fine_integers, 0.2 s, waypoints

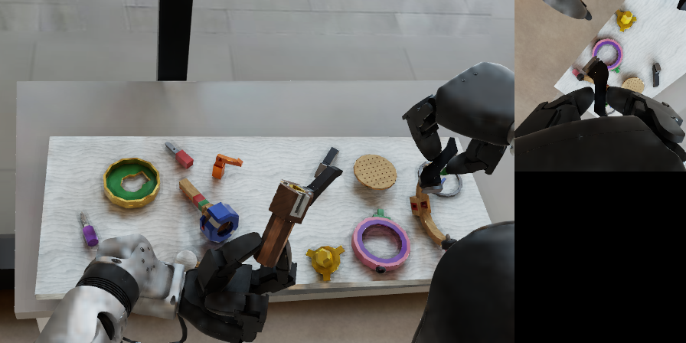R 307 -120 243, -1 -2 -100, 71 70 -2, 12, tips -18 90 121, -16 109 113, -53 60 56. L 222 77 195, 3 -39 92, 2 -92 -40, 23, tips 2 67 127, 2 97 130, 42 40 58. Camera -135 202 780, 61 -16 -78, -8 -99 14
30694,-11988,24319,-12153,-28925,283,1210,-1827,8983,12120,-1628,10927,11339,-5334,5990,5642,22176,7667,19505,-436,6281,-30492,2281,197,6731,12686,155,9741,13044,4234,4038,5842

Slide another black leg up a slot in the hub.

31004,-9164,26146,-10292,-30579,1529,0,-1829,8978,12121,-1632,10939,11344,-5334,5990,5639,22169,7660,19496,-420,6298,-30481,0,195,6750,12676,166,9784,13057,4234,4038,5841
